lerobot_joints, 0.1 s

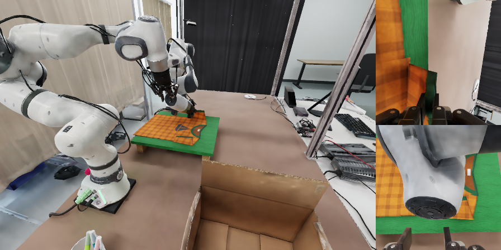R joints 8 -65 32 -153 48 99 -70, 166 -219 371, 0 35 -93, 100 0 0, 44. L joints -73 41 -3 -86 25 72 103, 234 104 178, 19 83 -53, -4 54 84, 12. Camera 456 -922 649, -22 84 -49, 97 25 0
{"right_j1.pos": 8.0, "right_j2.pos": -64.6, "right_j3.pos": 31.7, "right_j4.pos": -153.4, "right_j5.pos": 47.9, "right_j6.pos": 99.1, "right_j7.pos": -70.4, "right_grip.pos": 50, "left_j1.pos": -73.4, "left_j2.pos": 41.2, "left_j3.pos": -3.4, "left_j4.pos": -85.8, "left_j5.pos": 25.5, "left_j6.pos": 72.2, "left_j7.pos": 102.6, "left_grip.pos": 13}

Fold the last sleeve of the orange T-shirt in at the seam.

{"right_j1.pos": 8.0, "right_j2.pos": -64.6, "right_j3.pos": 31.7, "right_j4.pos": -153.4, "right_j5.pos": 47.9, "right_j6.pos": 99.1, "right_j7.pos": -70.4, "right_grip.pos": 50, "left_j1.pos": -75.2, "left_j2.pos": 48.8, "left_j3.pos": -2.6, "left_j4.pos": -76.4, "left_j5.pos": 28.2, "left_j6.pos": 66.8, "left_j7.pos": 104.4, "left_grip.pos": 0}
